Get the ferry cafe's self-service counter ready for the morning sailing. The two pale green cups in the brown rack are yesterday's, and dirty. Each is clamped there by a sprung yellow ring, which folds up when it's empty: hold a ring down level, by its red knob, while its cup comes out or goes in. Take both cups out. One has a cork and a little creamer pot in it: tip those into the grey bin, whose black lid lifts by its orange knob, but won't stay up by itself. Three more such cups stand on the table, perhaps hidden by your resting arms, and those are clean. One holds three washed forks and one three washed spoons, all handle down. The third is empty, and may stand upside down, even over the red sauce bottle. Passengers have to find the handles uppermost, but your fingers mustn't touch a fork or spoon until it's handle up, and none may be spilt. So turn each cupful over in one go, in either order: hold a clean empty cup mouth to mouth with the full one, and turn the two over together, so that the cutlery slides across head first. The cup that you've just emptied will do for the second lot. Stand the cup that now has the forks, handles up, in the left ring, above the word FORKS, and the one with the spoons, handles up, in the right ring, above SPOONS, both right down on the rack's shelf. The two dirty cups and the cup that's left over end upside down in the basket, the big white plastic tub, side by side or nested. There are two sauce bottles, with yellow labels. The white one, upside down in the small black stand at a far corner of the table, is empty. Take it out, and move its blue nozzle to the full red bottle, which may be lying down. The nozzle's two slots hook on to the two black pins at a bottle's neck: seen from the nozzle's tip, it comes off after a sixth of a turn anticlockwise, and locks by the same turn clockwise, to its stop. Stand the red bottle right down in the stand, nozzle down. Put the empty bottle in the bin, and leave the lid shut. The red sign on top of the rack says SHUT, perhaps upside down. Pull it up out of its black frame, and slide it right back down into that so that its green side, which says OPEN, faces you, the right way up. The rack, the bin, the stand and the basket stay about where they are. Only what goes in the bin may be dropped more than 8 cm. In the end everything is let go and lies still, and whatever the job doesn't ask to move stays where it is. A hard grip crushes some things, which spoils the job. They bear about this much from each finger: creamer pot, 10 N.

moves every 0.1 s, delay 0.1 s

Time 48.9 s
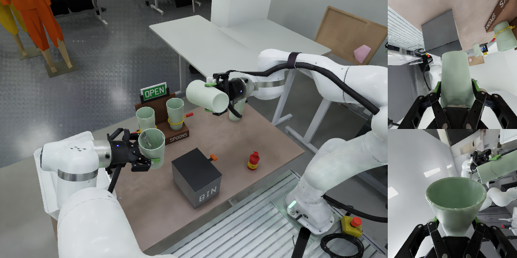C546 R508620409431474433504592461077e645607381 L469666392580543541461485591079e476609265

R487476493486500492490 L509489512
R489479491491501495490 L508489511501500501490
R489480490491501495490 L508489512502500501490
R488476493486500492490 L509488512
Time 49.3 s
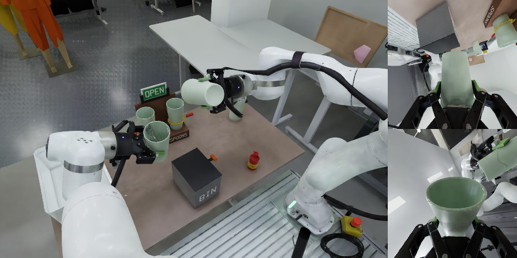C546 R504611405427470438513583446077e649608378 L473661396580544542462483591079e475608266

R489481492491500495490 L508490511
R489480491492501494490 L508490511502500501490
R488476493486500492490 L508488512503500501490
R489481492491501495490 L508490511
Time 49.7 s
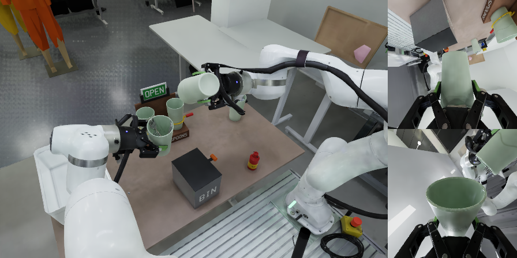C546 R499604402425468442520572434077e650609377 L476657400580543542463480591079e475608266

R489481491492501494490 L508490511501500500490
R487478493486500491490 L509488513503500500490
R489480492491500495490 L508489511
R488480492492501495490 L508490511502500501490
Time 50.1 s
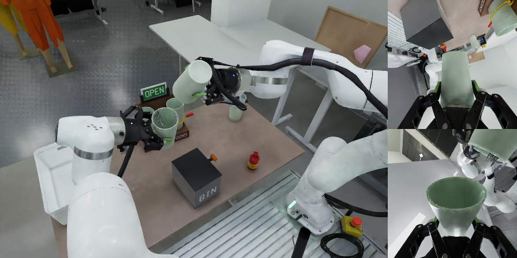C546 R494594397421468448526558423077e652609376 L481652405580543543464476590079e474608268

R486480495487501492490 L508489511
R487481492491501494490 L508489511
R485488494492501495490 L508490511502500501490
R483495500489500494490 L507489510503500501490
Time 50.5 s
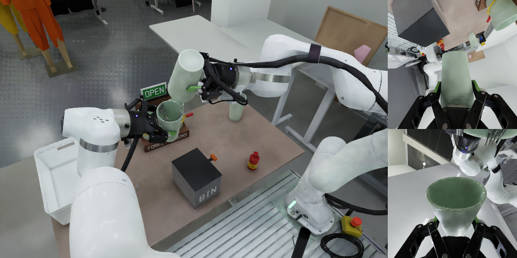C546 R490588395417468454531543415077e651609376 L483648409580543543466474590079e474607269

R482494497491501494490 L509488511
R490500499495501497490 L507493509501500500490
R497508505 L504495507
R499511505499499500490 L503495506502500500490
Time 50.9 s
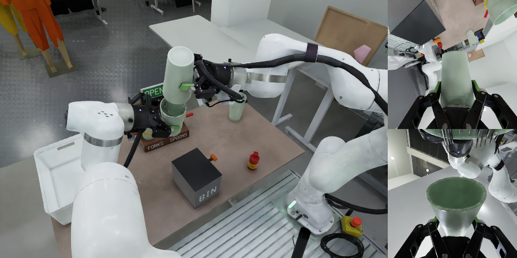C546 R485588394415469458532533411077e649609377 L486645412580542543467472590079e473607270

R498506503 L503495505
R498505502499500500490 L503496504
R498506502 L503496505
R498507503499500500490 L503496505
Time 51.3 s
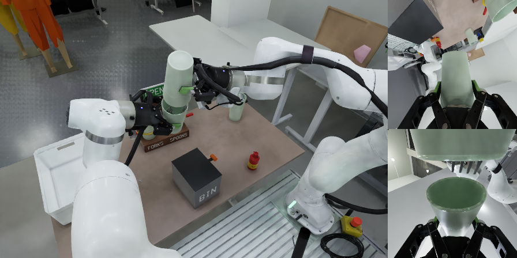C546 R485591396415469458532532411077e649608377 L487643413580542543467470590079e473607271

R498505503 L503496505501500500490
R499502502 L502498503
L501499502
hold
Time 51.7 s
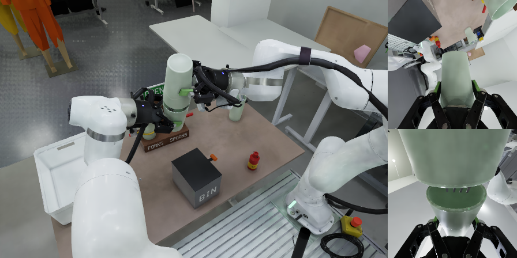C546 R484593396415469458532531411077e649608378 L488642414580542543468469590079e472607272

hold
hold
hold
hold
hold
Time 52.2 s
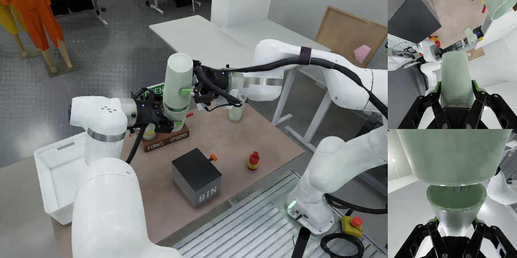C546 R484593396415468458532531411077e648608378 L488642415580542544467469589079e472607272

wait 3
R498505501500500498490
R497509502500501497490
R497510502501501497490
R499507501
R499507502
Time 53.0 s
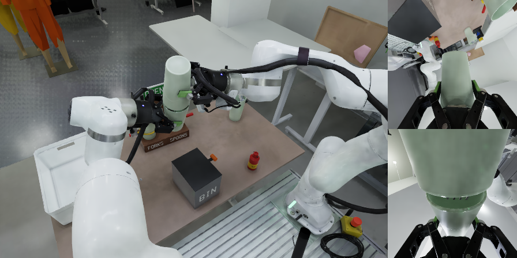C546 R483596397414471459533531411077e648608378 L488642415580542544467469589079e472607272

R499508502
R500508502
R501505502
R501502501
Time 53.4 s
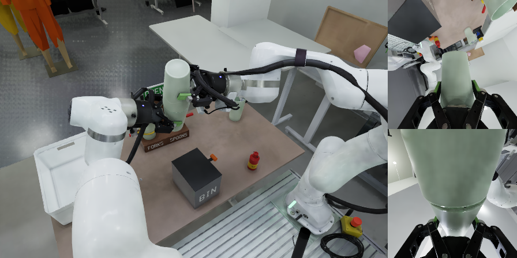C546 R483598398414471459533531411077e647608379 L488642415580542544467469589079e473607272

hold
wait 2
R501502496504501501490 L498498503504500502490
R503503493509501502490 L497497506509500503490
R504506491512500503490 L497496509512499504490
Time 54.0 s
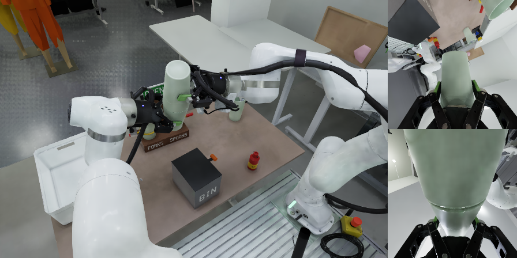C546 R483599396414472457531537413077e648608378 L487641416579541546468463587079e473607271

R505507491514500504490 L498496510514499505490
R505509489516500506490 L497494511516500506490
R505510489517500506490 L498493511517500506490
R505511489517500506490 L497492511518500506490
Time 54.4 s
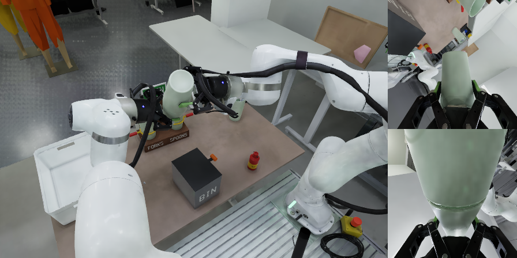C546 R485601392416475452528556422077e648608377 L486639420576536554471444577079e473607270

R505512490517500506490 L497491510518500506490
R505513491517500506490 L498490509517500506490
R505513492518500506490 L497490509517500506490
R504513493518500506490 L498489507517500506490
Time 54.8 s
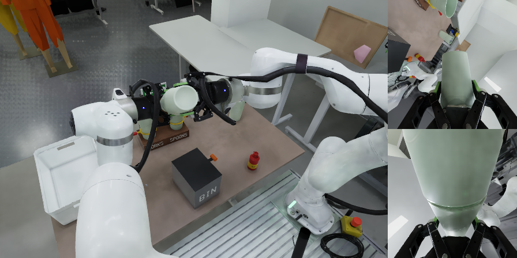C546 R487606388418480446521577440077e649609376 L484635424572528563478422559079e473607269

R503514493517500506490 L498489506518500506490
R503515494517500506490 L498488506518500506490
R503516496517500506490 L499488506517500506490
R503515497518500506490 L500487505517500506490
